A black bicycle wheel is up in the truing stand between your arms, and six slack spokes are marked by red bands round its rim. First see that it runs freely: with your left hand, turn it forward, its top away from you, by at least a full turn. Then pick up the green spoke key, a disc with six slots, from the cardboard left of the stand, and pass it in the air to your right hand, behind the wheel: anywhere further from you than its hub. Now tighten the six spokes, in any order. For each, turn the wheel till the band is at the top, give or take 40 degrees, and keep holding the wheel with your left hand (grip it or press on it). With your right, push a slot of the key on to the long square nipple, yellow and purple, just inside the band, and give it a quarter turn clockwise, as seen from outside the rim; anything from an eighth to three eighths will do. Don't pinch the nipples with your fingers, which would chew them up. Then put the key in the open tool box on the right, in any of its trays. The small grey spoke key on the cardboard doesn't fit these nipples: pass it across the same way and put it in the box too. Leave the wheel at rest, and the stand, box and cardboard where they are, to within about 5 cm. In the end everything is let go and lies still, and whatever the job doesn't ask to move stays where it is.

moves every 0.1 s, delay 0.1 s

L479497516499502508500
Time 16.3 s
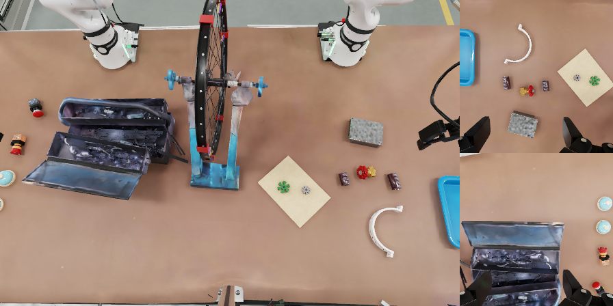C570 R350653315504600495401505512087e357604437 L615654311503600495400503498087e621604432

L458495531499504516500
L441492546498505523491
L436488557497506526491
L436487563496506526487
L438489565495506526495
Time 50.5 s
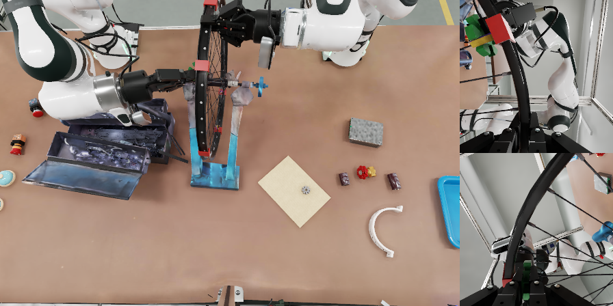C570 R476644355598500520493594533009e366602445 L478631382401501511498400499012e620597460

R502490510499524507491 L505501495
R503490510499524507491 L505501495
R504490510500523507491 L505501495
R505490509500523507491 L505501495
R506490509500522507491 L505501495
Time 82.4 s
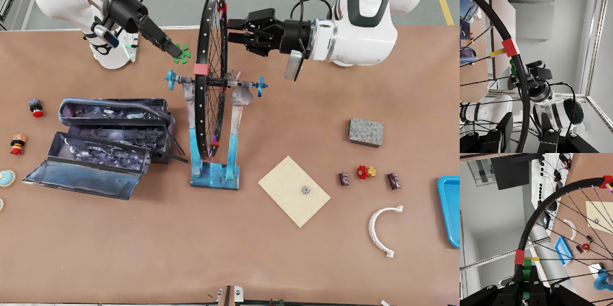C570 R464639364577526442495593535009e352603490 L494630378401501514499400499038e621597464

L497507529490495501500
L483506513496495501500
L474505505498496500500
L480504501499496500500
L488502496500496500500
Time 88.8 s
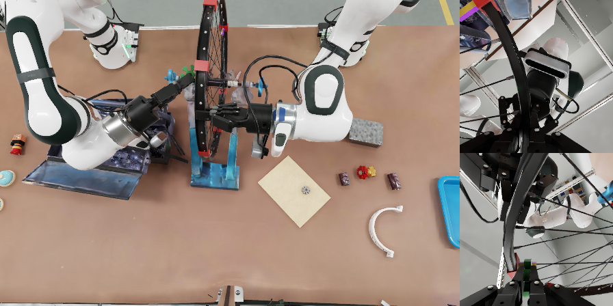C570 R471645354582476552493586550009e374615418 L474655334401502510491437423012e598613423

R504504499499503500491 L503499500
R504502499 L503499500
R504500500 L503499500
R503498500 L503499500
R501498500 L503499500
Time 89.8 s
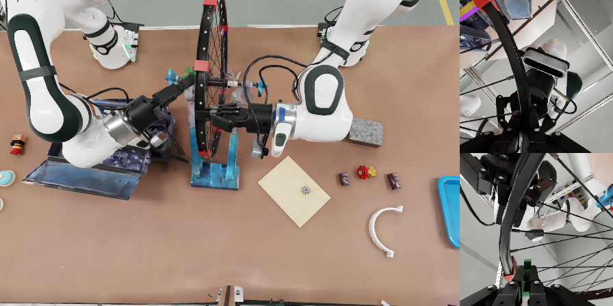C570 R472646354583477550494587549009e375614419 L474655334401502510491437423012e598613423

L503499499
L503499499
L503499499
L503499499
L503499499
R504498502 L503499499
R508496504 L503499499
R513495507 L503499499
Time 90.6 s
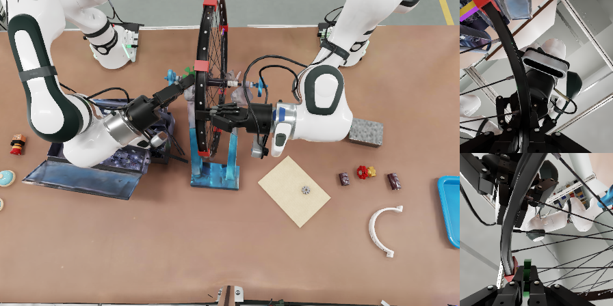C570 R473646354583476550495587550009e375614419 L474655334401502510491437423012e598613423

R516494510 L503499499
R512495509 L503499499
R508496506 L503499500
R503497503 L503499500
R501498502 L502499500
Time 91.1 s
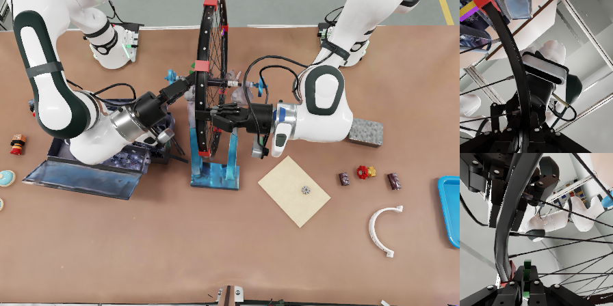C570 R477645356583477551494587549009e376614420 L474655334401501511491437423012e599613423

R501498502 L502499500
R501498502 L502499500
R501498502 L502499500
R501498502 L502499500
R501498502 L502499500
R501498502 L502499500
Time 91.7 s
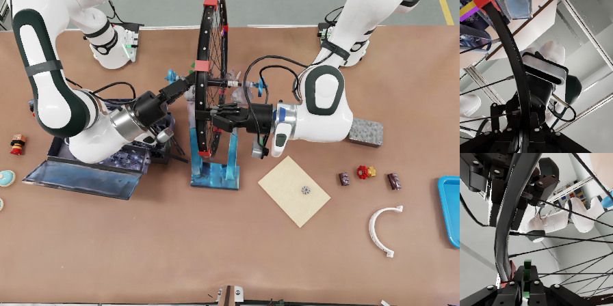C570 R477645356584477550494587550009e376613421 L474655334401501511491437423012e599613423

R501498502 L502499500
R501498502 L502500499
R501498502 L502500499
R501496502500506504491 L502500499
R501494503499512507491 L502500499
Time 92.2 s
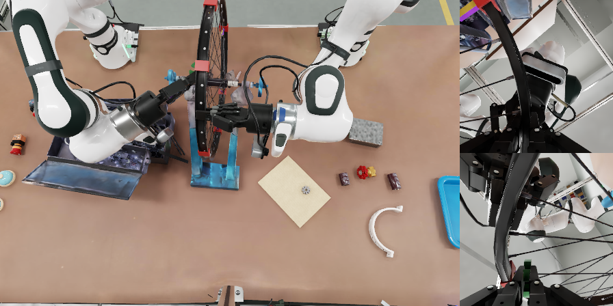C570 R477645356584477549495586550009e375613422 L474655334401501511491437423012e599613423

R501493504499518510491 L502500499
R500491506499521512491 L502500499
R500490507499522513491 L502500499
R500489508499522512491 L502500499
R501488509500522511491 L502500499
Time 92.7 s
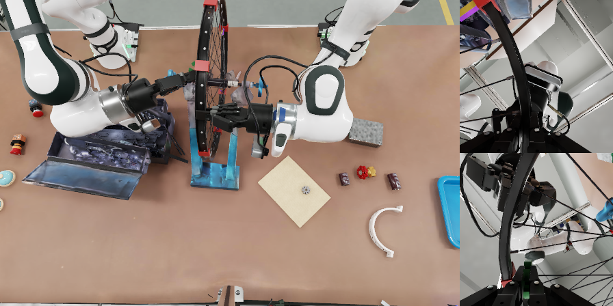C570 R476644356595490530493587549009e369605437 L474655334401501511491437423012e599613423

R501488510500521510491 L502500499
R502488510500521510491 L502500499
R503488511500520510491 L502500499
R504488511499519510491 L502500499
R504487511499519509491 L502500499
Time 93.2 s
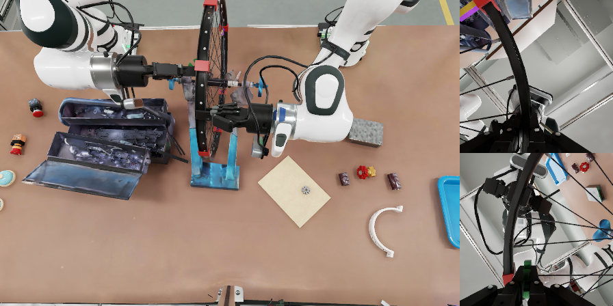C570 R475644357600507500493587550009e361599459 L474655334401501511491437423012e599613423

R505488511499518509491 L502500499
R506488510499518509491 L502500499
R507488510499517509491 L502500499
R507489510499517509491 L502500499
R508489509499516508491 L502500499
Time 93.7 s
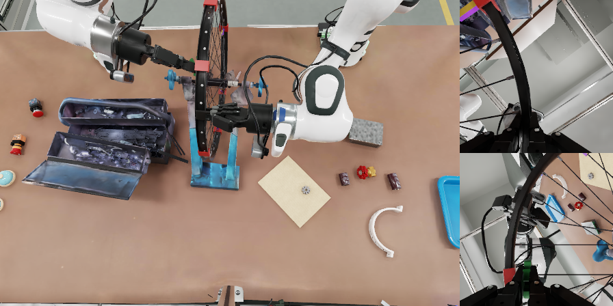C570 R475643358593523472493586550009e357600474 L474655334401501511491437423012e599613423

R509489509499516508491 L502500499
R510489507499516508491 L502500499
R510488506498516509491 L502500499
R510487502498510506491 L502500499
R511487498499504502491 L502500499
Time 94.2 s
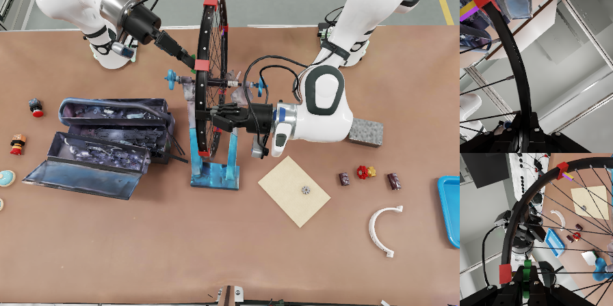C570 R474643361578535448494586551009e357601480 L474655334401501511491437423012e599613423

R511488495 L502500499
R511488493499496499491 L502500499
R500484499499496499491 L502500499
R489480505499496499491 L502500499
R479476511500496498491 L502500499
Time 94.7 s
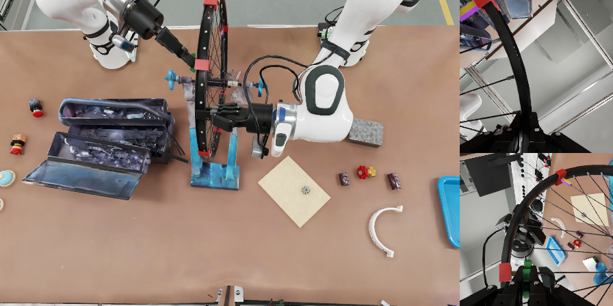C570 R473643361575537445495586550009e357601482 L474655334401501511491437423012e599613423

R470475518500496498491 L502500499
R476481517500496499491 L502500499
R485487513500496499491 L502500499
R495492507500496500491 L502500499
R501495501501496500491 L502500499
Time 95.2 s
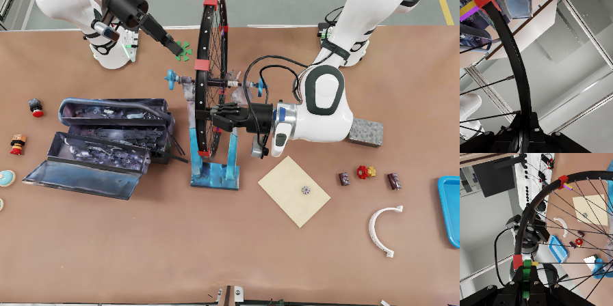C570 R465637366575535444496587549009e351604491 L474655334401501511491437423012e599613423

R504495498501496500491 L502500499
R505495497501496500491 L502500499
R504494497501496500491 L502500499
R504495497 L502500499
R505495498 L502500499
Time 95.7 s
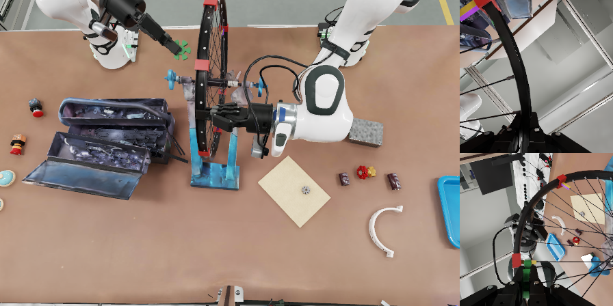C570 R464637366576536446494587550009e350604492 L474655334401501511491437423012e599613423

R505495499 L502500499
R505496499 L502500499
R503498498 L502500499
R502500497 L502500499
R501502496 L502500499
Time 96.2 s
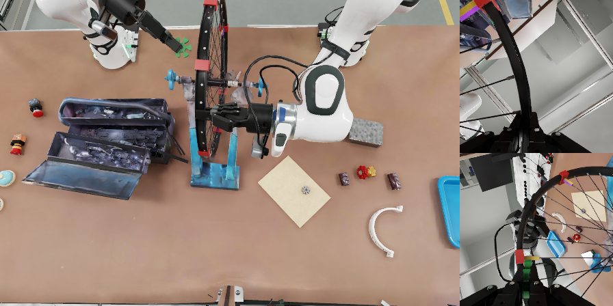C570 R465636366578535448494587550009e350604491 L474655334401501511491437423012e599613423

R501502497 L502500499
R500502497 L502500499
R500501498 L502500499
L502500499
L502500499
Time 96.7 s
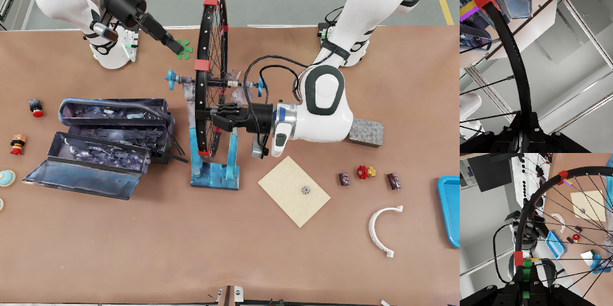C570 R466636366577536448494586550009e350604490 L474655334401501511491437423012e599613423

L502500499
L502500499
L502500499
L502500499
L502500499
L502500499
R496510488501492496491 L502509492505499499490
R496511485500490493491 L502509492505499499490
R493522470502480487491 L501518486510499499490
R494525465503472482491 L500537476518499498490
R495526461504467479491 L500555466526499497490
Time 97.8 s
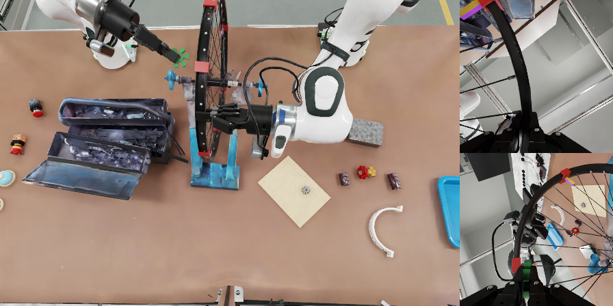C570 R463640361586531459493586550009e350602484 L474656333401501511491442419012e598614422

R497521464504466476491 L499571464531499497490
R501515467503466476491 L500580465534499497490
R507508476503466477491 L500583473534500497490
R511504483503465478491 L501583481534500498490
R513501490503464478491 L502571489528501499490
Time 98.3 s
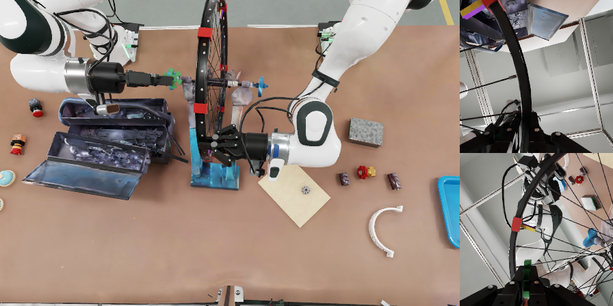C570 R459648352600504502496586552009e358600456 L473680322400503509491481402012e594625410

R513499494502462479491 L502558495522501499490
R512498495502462478491 L502535498513501500490
R511497495502462478491 L502517499506501501490
R507496494501473483491 L502505499
R504493493500484488491 L502501499
